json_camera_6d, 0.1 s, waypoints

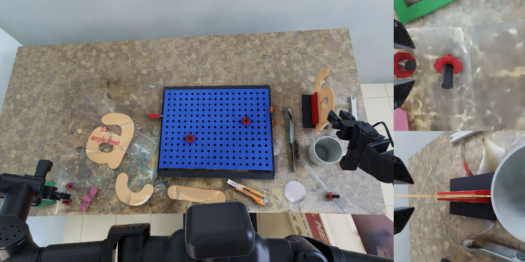R 546 -67 921, 12 -49 87, -99 -4 12, 30. L -624 314 1105, 9 41 91, 99 2 -11, 41. Camera 1127, -9 -28 -95
{"right": {"position": [0.546, -0.067, 0.921], "rotation": [0.017, 0.873, 0.487, -0.992, -0.045, 0.115], "gripper": 0.030}, "left": {"position": [-0.624, 0.314, 1.105], "rotation": [0.066, -0.913, 0.402, 0.994, 0.024, -0.108], "gripper": 0.041}}

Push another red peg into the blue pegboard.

{"right": {"position": [0.546, -0.067, 0.921], "rotation": [0.020, 0.875, 0.484, -0.992, -0.042, 0.117], "gripper": 0.029}, "left": {"position": [-0.622, 0.318, 1.111], "rotation": [0.066, -0.914, 0.401, 0.994, 0.023, -0.110], "gripper": 0.042}}
